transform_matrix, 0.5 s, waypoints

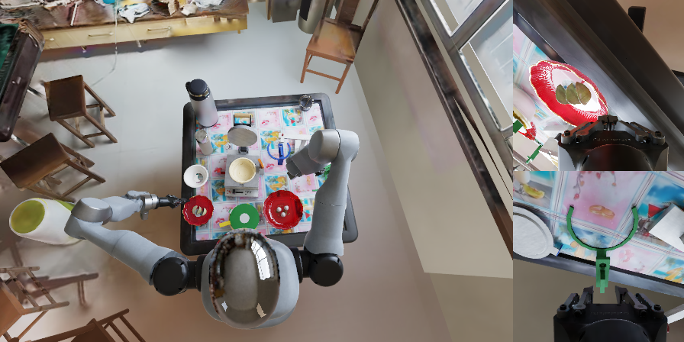R 449 -400 154, 22 -59 -77, 94 35 0, 34. L 360 326 27, 14 -72 -68, 68 57 -47, 2. Camera 19 -27 1361, 34 -2 -94, -8 -100 0
right matrix: -0.271 0.937 0.220 0.449 0.724 0.349 -0.595 -0.400 -0.634 -0.002 -0.773 0.154; gripper: 0.034
left matrix: -0.721 0.679 0.140 0.360 0.394 0.568 -0.723 0.326 -0.570 -0.466 -0.676 0.027; gripper: 0.002

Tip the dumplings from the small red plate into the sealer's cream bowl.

right matrix: -0.271 0.937 0.221 0.449 0.724 0.350 -0.595 -0.400 -0.634 -0.002 -0.773 0.154; gripper: 0.035
left matrix: -0.718 0.675 0.172 0.360 0.395 0.598 -0.697 0.321 -0.573 -0.433 -0.696 0.063; gripper: 0.000
